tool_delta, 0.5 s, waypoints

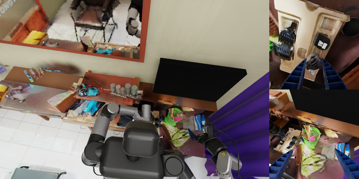R 450 1025 286, -22 59 78, 97 1 26, 102. L 142 1292 423, 14 98 11, -96 16 -22, 36. Camera 1368, 2 86 50, 100 -2 0

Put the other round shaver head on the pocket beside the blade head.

L501502516500500500515
